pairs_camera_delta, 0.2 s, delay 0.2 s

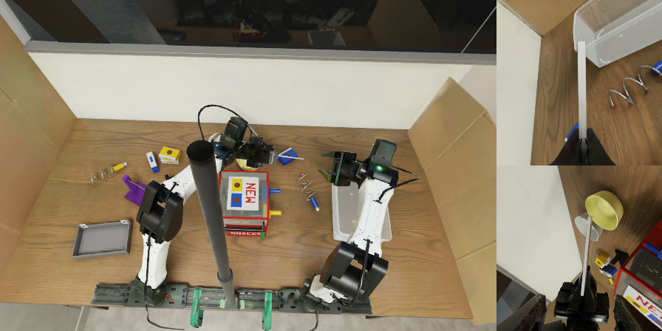R 238 -8 865, -56 -24 80, -16 97 18, 45. L 93 -36 948, 89 10 45, -14 99 6, 4. Camera 1008, 2 -54 -84

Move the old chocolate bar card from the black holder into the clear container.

R: position x=-2 y=-4 z=-2 rotation rx=+0.7 ry=-0.6 rz=-0.1 grip=-1 | L: position x=+73 y=-1 z=-16 rotation rx=+6.3 ry=+11.4 rz=+3.6 grip=-4
